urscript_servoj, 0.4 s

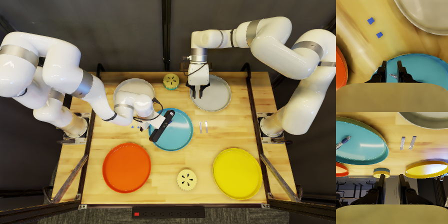R joints -38 22 -73 37 87 38, 123 -116 164, -76 -1 -66, 1 -100 0, 21. L joints 1 3 -37 1 34 31, 1 138 65, 1 1 -100, 85 -53 0, 19. Camera -306 39 1015, 37 -1 -93, 0 -100 0
servoj([-0.6559, 0.3847, -1.2808, 0.6522, 1.5204, 0.6708]) # right
rq_move(194) # right
servoj([0.0192, 0.0585, -0.6519, 0.0216, 0.5921, 0.5490]) # left
rq_move(200) # left

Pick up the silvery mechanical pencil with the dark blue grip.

servoj([-0.6904, 0.4521, -1.3707, 0.6740, 1.5884, 0.6607]) # right
rq_move(193) # right
servoj([0.0394, 0.1740, -0.8266, 0.0065, 0.6449, -0.1061]) # left
rq_move(198) # left
